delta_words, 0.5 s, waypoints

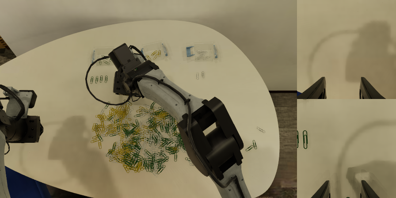R -107 813 443, -28 89 36, 95 31 0, 33. L -349 723 268, 1 94 33, 100 0 -2, 40. Camera 853, -4 90 44, 100 4 0

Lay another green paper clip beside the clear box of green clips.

R right 179 up 26 near 95 tipnear 16 cw 22 open 1 L right 0 tipaway 0 open 1
